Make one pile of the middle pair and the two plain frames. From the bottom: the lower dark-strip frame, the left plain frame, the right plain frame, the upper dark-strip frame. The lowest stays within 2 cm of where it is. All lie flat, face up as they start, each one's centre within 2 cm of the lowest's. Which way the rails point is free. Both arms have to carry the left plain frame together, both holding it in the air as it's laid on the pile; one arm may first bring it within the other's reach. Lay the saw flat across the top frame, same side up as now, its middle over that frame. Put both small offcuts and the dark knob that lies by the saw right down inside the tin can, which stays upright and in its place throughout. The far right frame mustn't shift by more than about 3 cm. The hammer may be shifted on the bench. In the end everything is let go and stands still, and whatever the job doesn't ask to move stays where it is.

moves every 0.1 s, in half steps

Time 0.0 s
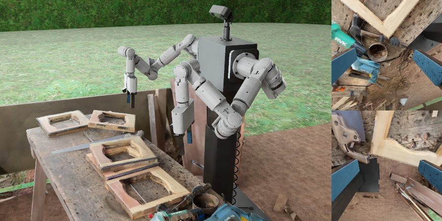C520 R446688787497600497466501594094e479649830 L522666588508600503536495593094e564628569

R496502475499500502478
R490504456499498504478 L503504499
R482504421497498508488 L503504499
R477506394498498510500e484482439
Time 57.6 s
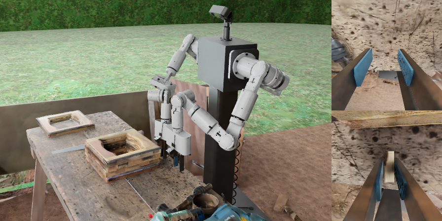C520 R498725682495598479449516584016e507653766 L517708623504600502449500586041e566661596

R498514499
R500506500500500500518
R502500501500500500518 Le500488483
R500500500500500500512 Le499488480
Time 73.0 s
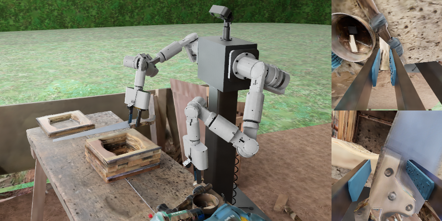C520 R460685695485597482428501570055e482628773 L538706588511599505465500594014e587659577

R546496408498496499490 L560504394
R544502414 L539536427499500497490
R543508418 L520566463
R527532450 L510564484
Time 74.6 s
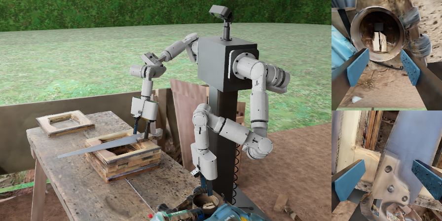C520 R469689678485597481427502569079e491624760 L543707577512599505466500594058e594655570

R476430559501510498520 L437446550499500502540
R465460591503514499510 L440460548500502500529
R459490613503516499500 L450470539500500500516
R456502620503518497500 L464480527e465476498
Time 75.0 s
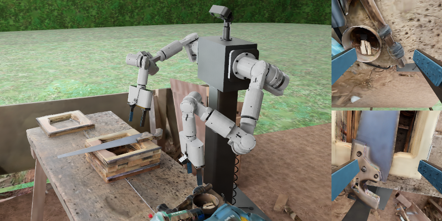C520 R461682698484597484435502576094e481626774 L532699586512599505466500594094e580652574

R454502620503520497500 L477486517e481474487
R454502620503518499500 L490492505
R456502620503518499500
R457500618503518497500
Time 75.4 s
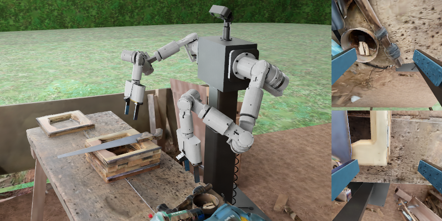C520 R452682724484598488446501584094e473631793 L530697587512599504466500594094e578649572

R458500617503518497500 Le505486485
R464500600503516499500 Le507482481
R470500583503514499500
R478500560503510499500
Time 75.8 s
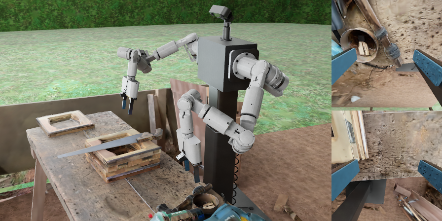C520 R445682743484598492456500590094e470632808 L530698588512599504466500594094e578647570

R485500541503506499500
R493500519
R499500504 Le504488489
Le503490491
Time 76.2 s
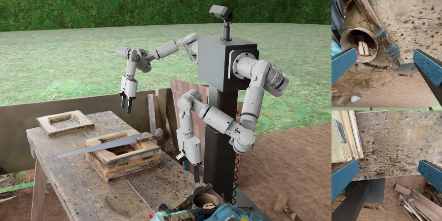C520 R443682747485599493458500591094e470632811 L530698588512599505466500594094e579646569

hold
hold
hold
hold
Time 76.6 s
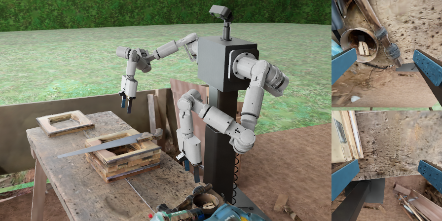C520 R443682747485599493458500591094e470632811 L530698588512599504466500594094e579646569

hold
hold
hold
hold
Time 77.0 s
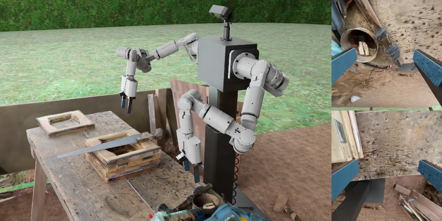C520 R443682747485599493458500591094e470632811 L530698588512599504466500594094e579646569

hold
hold
hold
hold
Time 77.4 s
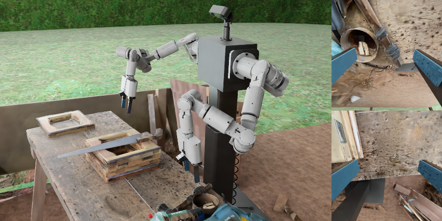C520 R443682747485599493458500591094e470632811 L530698588512599504466500594094e579646569

done
